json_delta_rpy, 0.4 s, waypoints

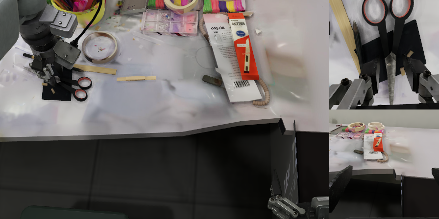R 416 -218 146, 95 13 -28, 13 -99 1, 100. L 637 301 22, -1 1 -100, -97 26 1, 29. Camera 105 7 972, 44 4 -90, 8 -100 0

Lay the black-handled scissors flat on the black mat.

{"left": {"position": {"x": 2.7, "y": 0.2, "z": 59.9}, "rotation": {"roll": -0.1, "pitch": -0.4, "yaw": 0.1}, "grip": 0.30}}
